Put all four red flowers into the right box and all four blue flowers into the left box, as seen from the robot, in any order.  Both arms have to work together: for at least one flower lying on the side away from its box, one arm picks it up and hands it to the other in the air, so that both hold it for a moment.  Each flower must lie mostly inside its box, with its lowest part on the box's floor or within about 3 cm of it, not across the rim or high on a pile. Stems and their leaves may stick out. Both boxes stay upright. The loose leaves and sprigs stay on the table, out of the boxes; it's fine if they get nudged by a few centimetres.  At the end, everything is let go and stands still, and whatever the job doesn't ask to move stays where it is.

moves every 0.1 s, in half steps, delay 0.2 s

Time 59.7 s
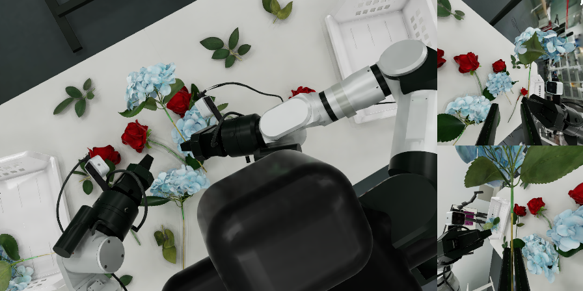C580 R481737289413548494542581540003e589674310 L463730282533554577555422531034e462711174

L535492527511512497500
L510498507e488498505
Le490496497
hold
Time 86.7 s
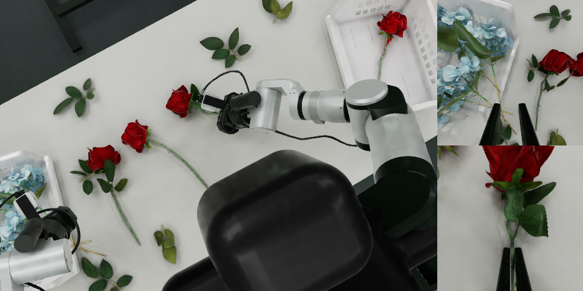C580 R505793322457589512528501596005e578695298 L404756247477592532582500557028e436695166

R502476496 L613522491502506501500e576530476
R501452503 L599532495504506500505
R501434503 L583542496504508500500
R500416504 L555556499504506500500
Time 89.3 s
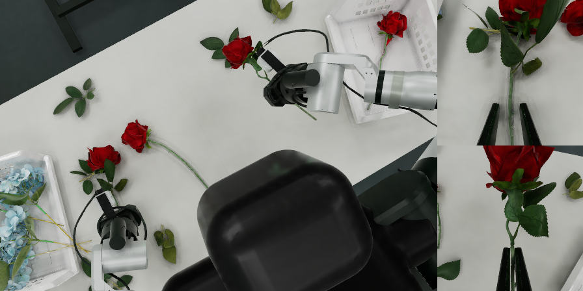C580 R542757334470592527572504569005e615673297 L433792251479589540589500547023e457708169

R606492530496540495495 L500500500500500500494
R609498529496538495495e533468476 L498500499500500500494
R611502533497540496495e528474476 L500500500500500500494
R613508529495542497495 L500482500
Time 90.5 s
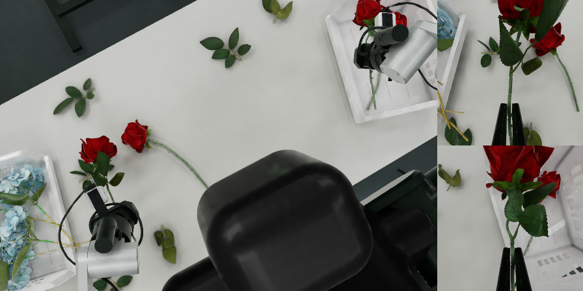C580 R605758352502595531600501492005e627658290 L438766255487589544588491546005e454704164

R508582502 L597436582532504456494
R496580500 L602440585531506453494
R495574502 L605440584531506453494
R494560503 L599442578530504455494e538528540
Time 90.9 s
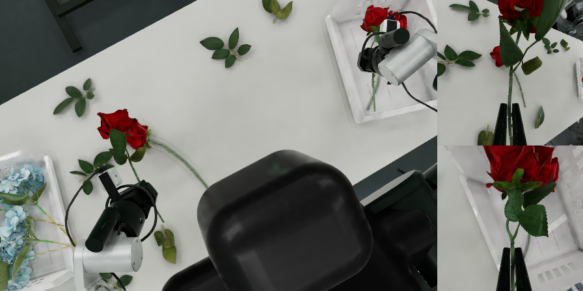C580 R611772353504595530599500486005e624671288 L457752270514577562581455537005e456707168

R493548501 L595446577529504457494e538526540
R495532502 L580454564525504465494
R496522500 L567464553519504472494
R497510501 L535480527510502485494
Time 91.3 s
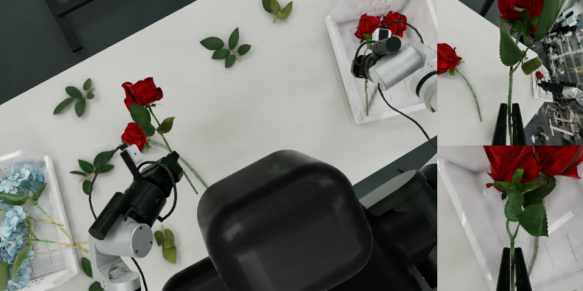C580 R610783353504595530599500486005e619681288 L478740286538553576563425521005e461712175

L510494507
hold
hold
R499498502500500500523
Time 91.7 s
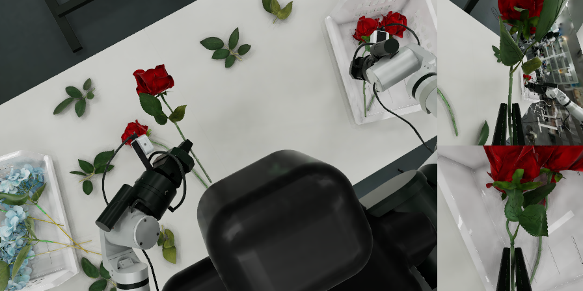C580 R610786353504595530599500485005e617683288 L484737291544545578556418515005e463713179

R499500502500500500523
R499500502500500500517
hold
hold
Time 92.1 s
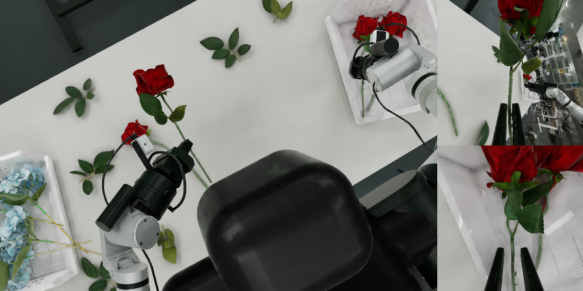C580 R610785354504595530599501485026e617683288 L484737291544545578556418515005e463713179

hold
hold
R497476492
R495454484499500502500
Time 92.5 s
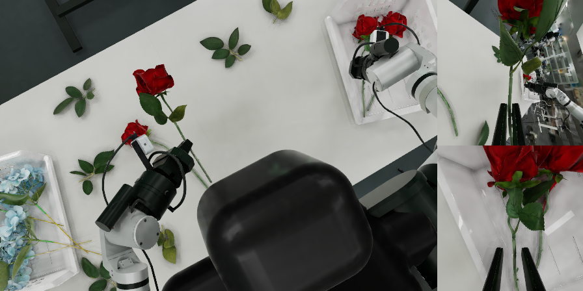C580 R610785354504595530599501485028e618682288 L484736291544545578556418515005e463713179

R492424476501494507500
R487406468501490512500
R473396461502486517500
R460394456503484520500
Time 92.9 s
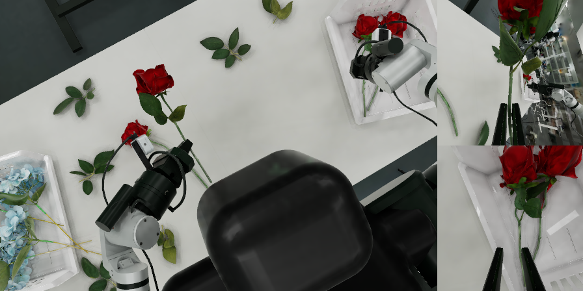C580 R606774350498595530599506487028e625672287 L484736291544545578556418515005e463713179

R440410451502484522500
R423426449501482523500e510418494
R402446442501482525500e507456490
R391460441501482525500
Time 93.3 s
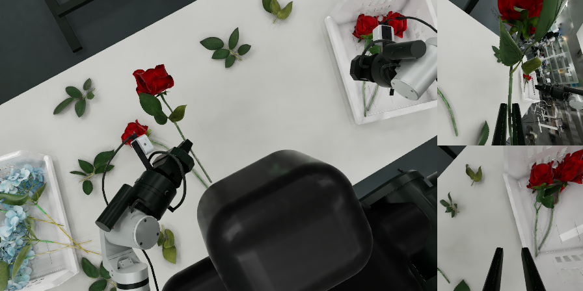C580 R593754342478592532597523499028e632651285 L484736291544545578556418515005e463713179

R382466441502482526500
R378464448504482527500
R375464446503482529500
R374462448503484529500
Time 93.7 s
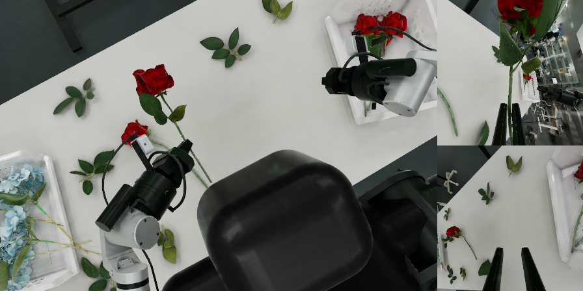C580 R570745331457586529590541512028e633648283 L484736291544545578556418515005e463713179

R368464450503484529500e499590475
R367468449503482529500e490604477
R365470448504482531500
R365472448504482531500
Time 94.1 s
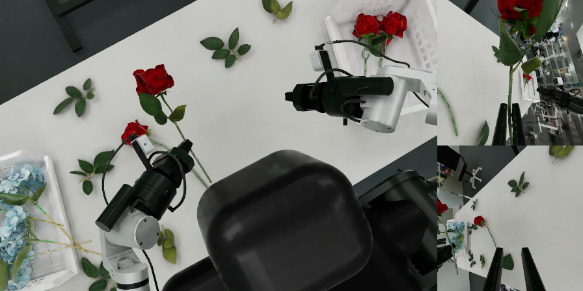C580 R544738319439575524579557523028e633662279 L484736291544545578556418515005e463713179

R365476448504482531506
R363476447504482531507e436608489
R371478449503484529506e428602487
R375476451501486528500
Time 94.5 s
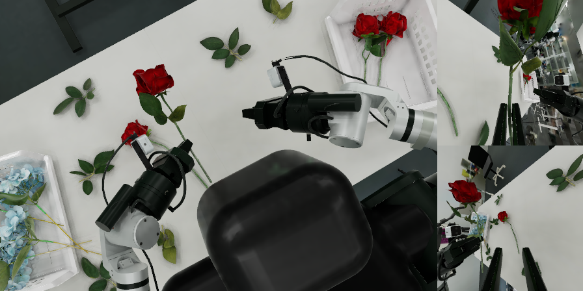C580 R517734308421560516561571535032e625682277 L484736291544545578556418515005e463713179

R395480459501486523500
R414484466502488519500
R455492483502494510500e467528494
R485496494e487514491
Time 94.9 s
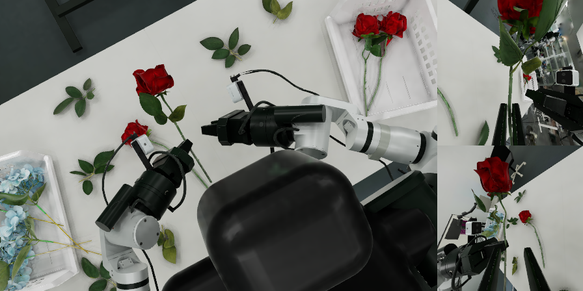C580 R494730299411545508544580541036e612698276 L484736291544545578556418515005e463713179

R501500503
hold
hold
hold
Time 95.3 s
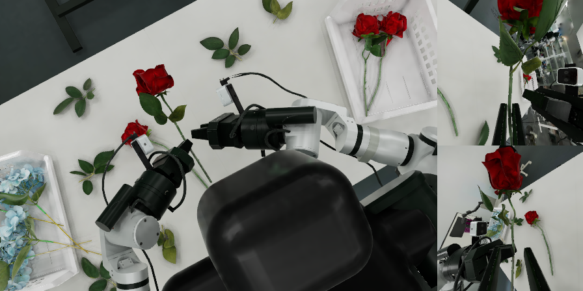C580 R490729297409542507540581543036e607701275 L484736291544545578556418515005e463713179

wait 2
R481510502
R462518503
R448518500502502501500
R444520503
R453516500
R463510501
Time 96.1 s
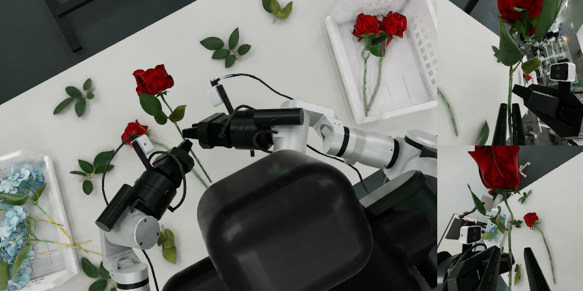C580 R483733298410543508542580543036e601705275 L484736291544545578556418515005e463713179

R478502500501500503464
R490498497499500502464
R496498498500500500479
R498500499500500500494
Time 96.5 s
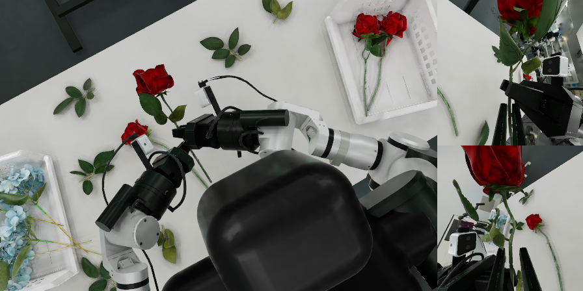C580 R477736298410542509541581542014e595708275 L484736291544545578556419515005e463713179

R498498499500498500495
R500498500500500500495
Re498504495
hold
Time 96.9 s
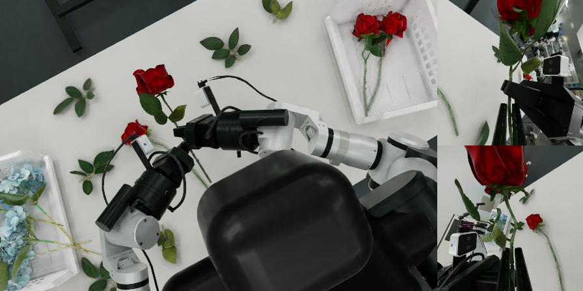C580 R477736298410542508541581542006e595708275 L484737291544545578556419515005e463713179

hold
hold
L500500500500500500530
L500500500500500500530
L500502500500500500522
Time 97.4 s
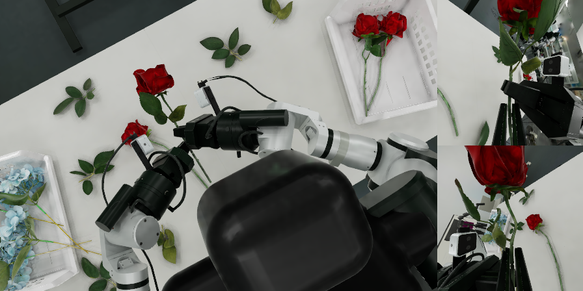C580 R477735298410542509541581542006e595708274 L484736291544545578556419515009e463713179

hold
hold
hold
hold
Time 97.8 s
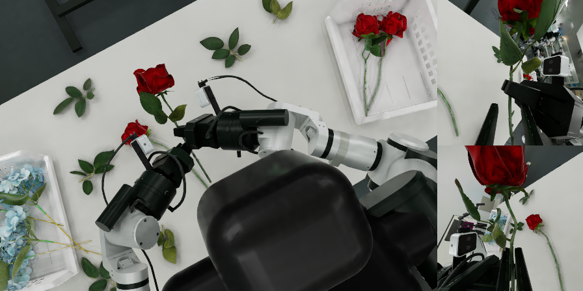C580 R477735299410542509541581542006e596707274 L484737291543545578556419515035e463713178

R521500511 L492492485
R542502524 L484484467
R574508540499506493494 L480496460492496507500
R594510544499510488494 L484510462486492513500
R612516545495518484494 L494534477481488519500e520498488
R624520544491526478494e570474453 L502556488475486526500e531506505
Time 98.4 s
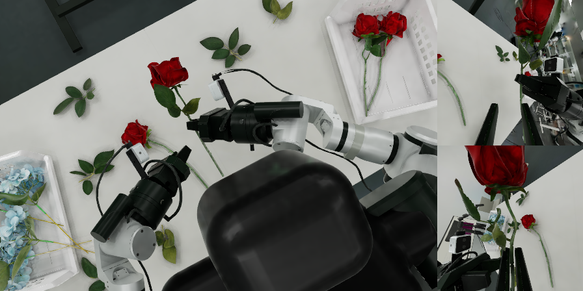C580 R487736304411544510544580540006e604703276 L481736285541549577558421519035e463712174

R631524543490532472494e561480439 L514566494472486528500
R634524542488534471495 L516572499471482530500
R634524541488534471494 L517574502471482530500
R635524539491534470494e541472456 L518574500469482529500e539512547
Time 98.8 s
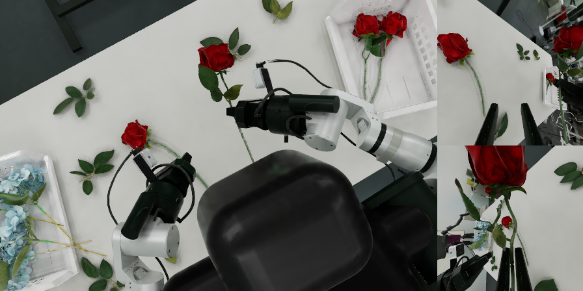C580 R512739313422559523563574524006e617697268 L481748283519569570569440540035e471713176

R635522539491534470494e533476458 L512572502469482529500e521510556
R633522540488534471494 L507568504470484532500
R634522541488534471494 L502564505471484530500
R634520541490534472494 L500560504471484530505e474508585
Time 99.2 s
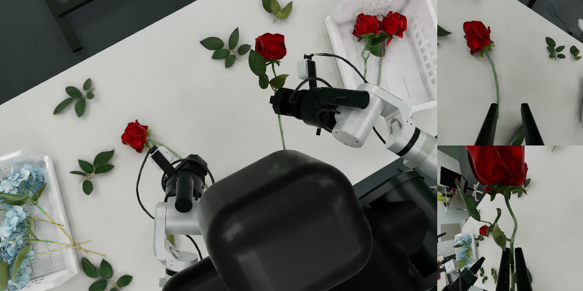C580 R540744321444576534580559500006e626691261 L482764283492584553572468561035e481715186

R635522539490534472494e514484489 L495548506475488527500e466504584
R634522541489534469494e507490495 L494536508481492524500
R634520541488534471494 L495518504491496513500
R633518544490534472494 L501504503
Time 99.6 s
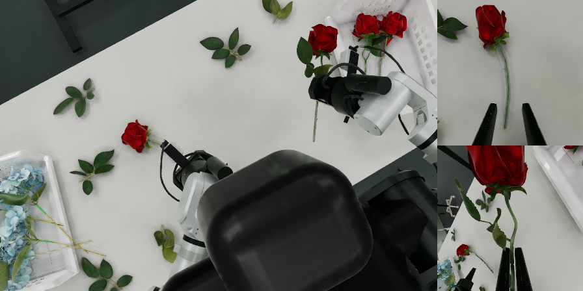C580 R568749328470588537588540475006e630686259 L482776283470589533568495573039e479716201

R634518542490534472494 Le464498517
R631516543491534470494 Le453498521
R620522542491532473494e486508531 L495498502
R608528540492528476494e479516532
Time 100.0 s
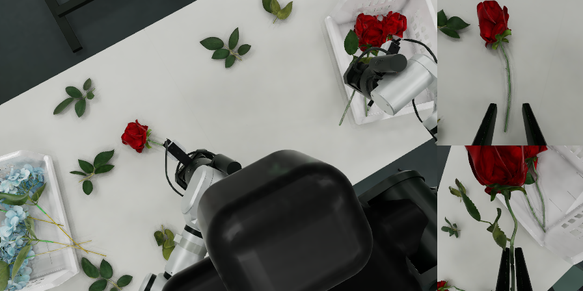C580 R596754336498595532585519450006e631683262 L482777283467589531567499574039e476716206

R577552529495520484494
R552568522497514489494 Le456494524
R522586509496508495494 Le449492528
R503594506 L494496503
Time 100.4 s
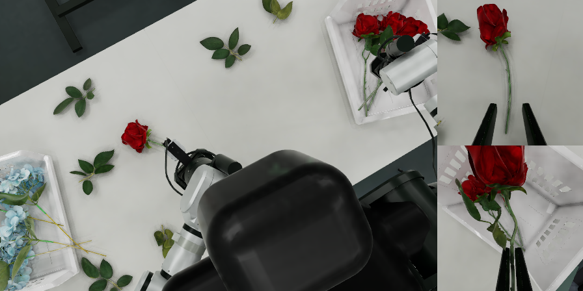C580 R617763342518595526576503435006e627686268 L482777283467589531567499574039e474716207

R496584503
R496570503
R497546505 Le466492523
R496530503 Le462490525
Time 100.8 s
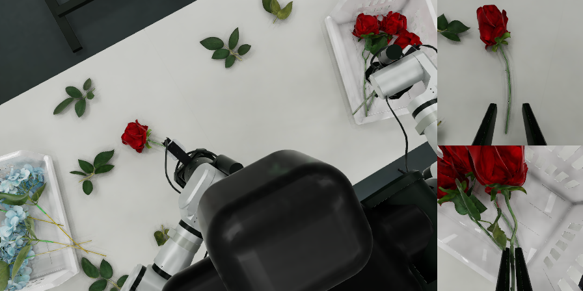C580 R619780342520595524575501434006e620693271 L482777284466589531568500574039e469715210

R497512505 L496498503
R498504504
R500500504
hold
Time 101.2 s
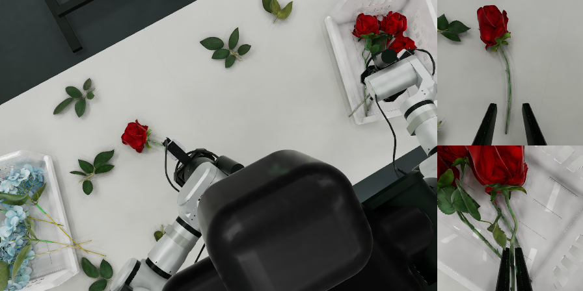C580 R618786342520595524575501433006e616696272 L481777284466589531568500574039e465714212

hold
hold
hold
hold
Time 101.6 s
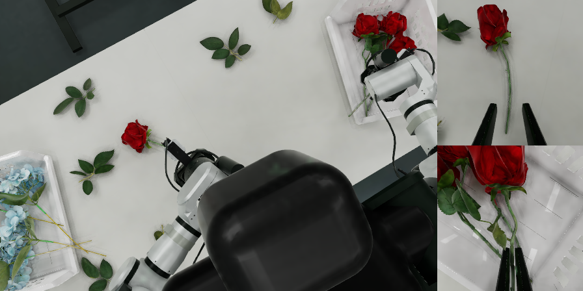C580 R618786343520595524575501433006e616696272 L481777284466589531568500574039e465714213

hold
R500500500501500498522 L495516504
R500500500501500498523 L491532509
R498500499500500500516 L487546511498500499493
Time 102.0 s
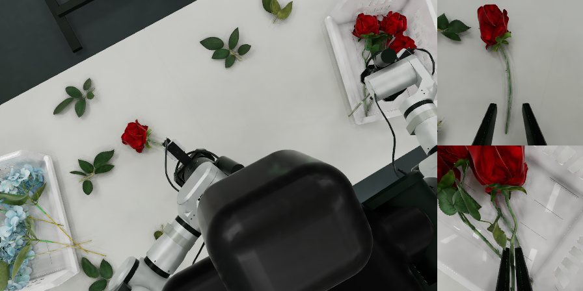C580 R619786343520595524575501434009e616696272 L481777284466589531568500574039e465714213

L486552513498500499493e493492526
R492476494501498503500 L487548511500500500493e491492527
R487452486 L488540510
R483424480502492505500 L495530504
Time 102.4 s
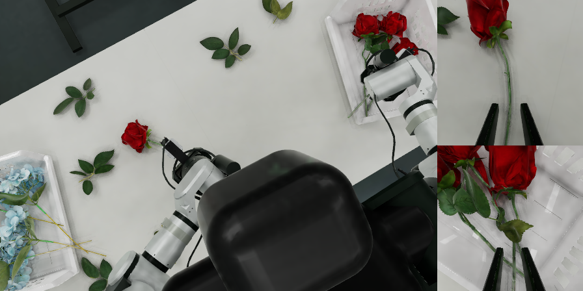C580 R618785343520595524575501434027e617695272 L479787286467589530567500574032e464713216

R474406473503484511500 L501520503
R461396466504478518500 L502508501500500500469
R451394461505472521500 L500502500500500500469e488494514
R431410460507470522500 L501500503500500500484e485492517
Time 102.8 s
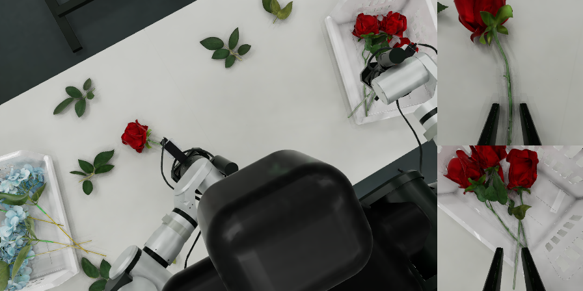C580 R610769339510596527580509441027e626689265 L478792287467589530568500574023e465712219

R414426458508470524500e519482456 L498498504501502503494
R393446458507468526500e503504463 L500500500500500500494
R380458458506470528500 L500500500500500500494
R371462458506468528500 L502480501
